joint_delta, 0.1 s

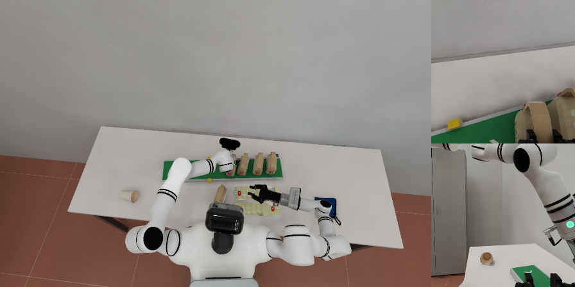R joints 1 92 -102 -58 137 86 -121, 271 -139 246, 30 95 -8, 95 -30 0, 26. L joints -93 -109 156 48 -67 -50 -66, 469 -55 157, 45 -12 -88, -25 -97 1, 22. Camera -120 2 1398, 49 2 -87, 1 -100 -2

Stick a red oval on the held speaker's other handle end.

R500500500500500500500501 L499497500496501500501478
